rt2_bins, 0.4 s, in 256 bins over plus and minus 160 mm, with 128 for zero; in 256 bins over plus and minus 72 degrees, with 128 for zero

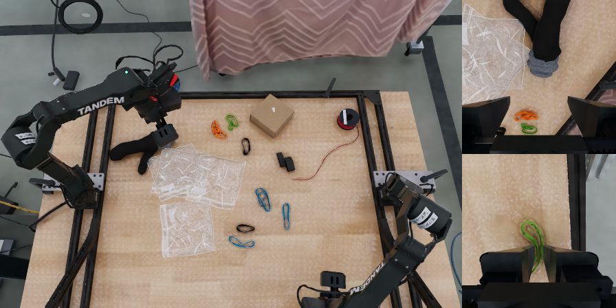R -313 -232 14, 0 0 -100, -99 12 0, 9. L 195 224 143, 11 -12 -99, 89 45 4, 79. Camera -276 23 1043, 38 0 -92, -1 -100 0

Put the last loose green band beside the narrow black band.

0 128 129 153 128 128 128 255 128 128 128 128 128 128 0
